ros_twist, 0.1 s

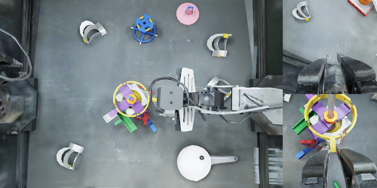R 12 -36 173, 2 70 -72, 100 -2 1, 10. L 81 303 243, 18 -41 -89, -92 -39 -1, 15. Camera -4 6 721, 6 0 -100, 0 -100 0

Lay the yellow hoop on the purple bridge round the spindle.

right_twist: {linear: {x: 0.000, y: 0.001, z: -0.024}, angular: {x: 0.00, y: 0.00, z: 0.00}}
right_gripper: {position: 0.000}
left_twist: {linear: {x: 0.000, y: 0.000, z: 0.000}, angular: {x: 0.00, y: 0.00, z: 0.00}}
left_gripper: {position: 0.015}
